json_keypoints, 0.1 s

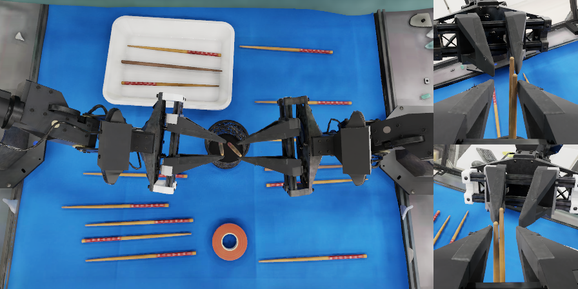R -45 -49 222, -10 99 -3, 95 11 31, 18. L -43 -6 220, -9 -100 -3, -95 9 -30, 18. Camera -133 2 665, 21 -1 -98, 2 -100 2
{"right": {"points": [-32.8, -168.0, 226.0, -63.1, -50.7, 216.0, -27.0, -46.6, 227.8]}, "left": {"points": [-32.3, 113.1, 223.8, -61.2, -4.6, 214.0, -24.7, -8.2, 225.6]}}

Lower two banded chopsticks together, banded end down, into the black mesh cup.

{"right": {"points": [-33.5, -174.3, 232.4, -64.1, -57.0, 222.3, -27.1, -52.9, 234.3]}, "left": {"points": [-34.6, 119.4, 231.0, -63.4, 1.7, 221.0, -26.1, -1.9, 232.7]}}
